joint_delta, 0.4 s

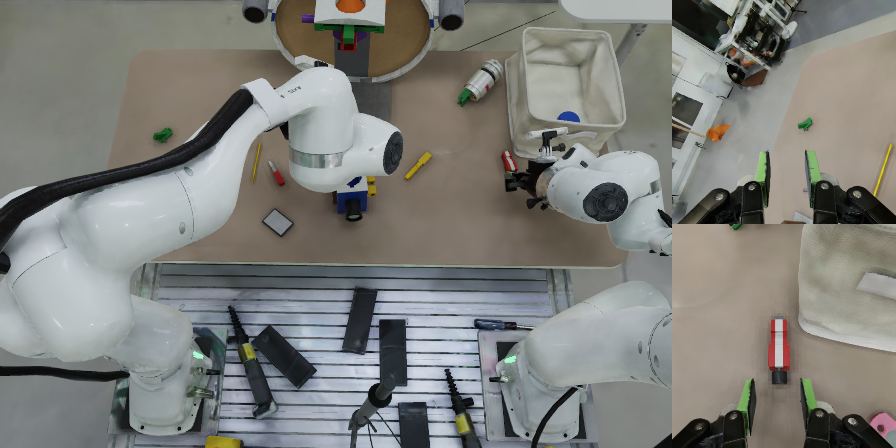R joints 27 -24 -43 -162 -126 182 98, 397 -370 49, 62 13 -77, 18 -98 -1, 40. L joints -14 -13 -40 -127 54 89 -71, 409 198 276, 55 74 -40, 35 -63 -70, 32. Camera -245 18 1165, 42 2 -91, 2 -100 -1

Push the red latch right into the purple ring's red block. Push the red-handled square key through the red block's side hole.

R501505504504490499516501 L507559451451533445237499
